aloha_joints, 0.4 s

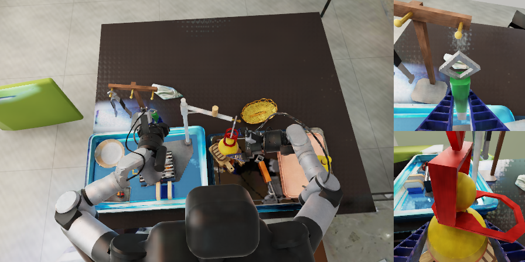R joints -46 -48 45 -50 39 -72 -18, 431 -126 143, 8 95 -31, 100 -9 0, 84. L joints -45 56 -46 -120 8 68 10, 537 166 248, 88 -7 -46, 0 -99 16, 22. Camera 6 25 1356, 38 -2 -92, -7 -100 -1
[-0.785, 0.983, -0.799, -2.098, 0.145, 1.186, 0.171, 0.21, -0.811, -0.829, 0.781, -0.871, 0.679, -1.258, -0.321, 0.81]

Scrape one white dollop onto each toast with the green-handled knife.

[-0.759, 0.856, -0.741, -2.273, 0.194, 1.526, -0.034, 0.00, -0.811, -0.829, 0.781, -0.871, 0.679, -1.258, -0.321, 0.75]
